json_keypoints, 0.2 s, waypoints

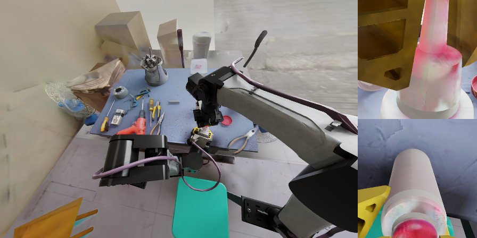R 276 -20 132, 1 1 -100, 34 -94 -1, 24. L 266 -17 84, 98 -18 -6, -18 -98 1, 41. Camera 60 -2 568, 45 21 -87, 23 -97 -12
{"right": {"points": [274.8, -20.8, 252.1, 268.1, 1.0, 132.2, 283.1, -40.6, 132.0]}, "left": {"points": [148.0, 4.4, 91.4, 260.4, -46.9, 84.2, 271.2, 13.2, 83.6]}}

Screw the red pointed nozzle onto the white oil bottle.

{"right": {"points": [275.5, -19.3, 249.9, 269.7, -1.6, 130.0, 281.2, -36.0, 129.8]}, "left": {"points": [146.6, 5.8, 95.4, 260.3, -38.3, 86.9, 268.5, 7.7, 87.0]}}
